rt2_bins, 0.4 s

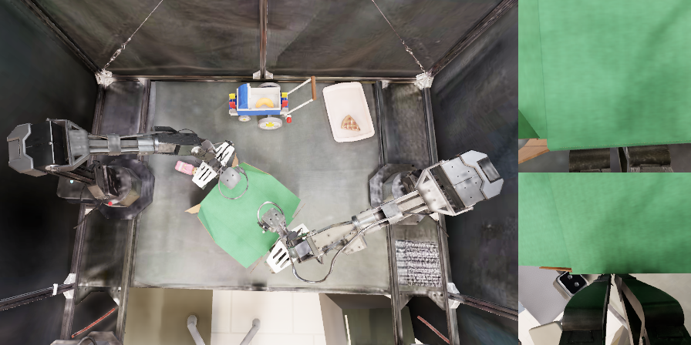R -192 -41 119, -15 40 -90, 62 -67 -40, 0. L 36 116 68, -23 -26 -94, -78 62 2, 0. Camera -144 -1 987, 21 1 -98, 2 -100 -1

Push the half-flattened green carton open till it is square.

0 127 129 128 128 128 127 255 129 127 127 128 128 127 255
